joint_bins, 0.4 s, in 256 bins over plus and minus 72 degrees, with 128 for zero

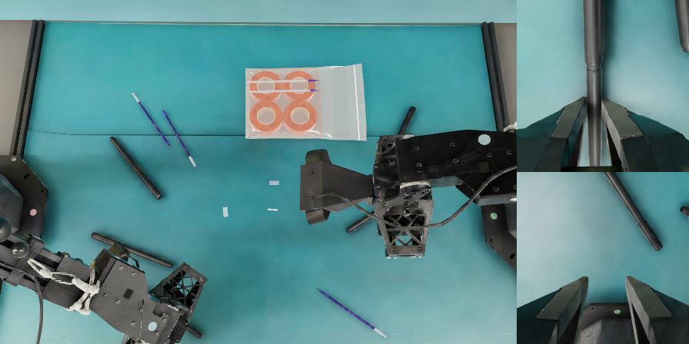R joints 3 -5 23 0 82 2, -15 -184 149, 1 -19 -98, 100 1 1, 26. L joints -26 18 22 1 59 -172, -153 153 13, 9 13 -99, 82 -57 0, 8. Camera -167 7 801, 30 0 -95, 1 -100 0

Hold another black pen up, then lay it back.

128 128 128 128 128 128 109 125 124 115 138 153 143 0
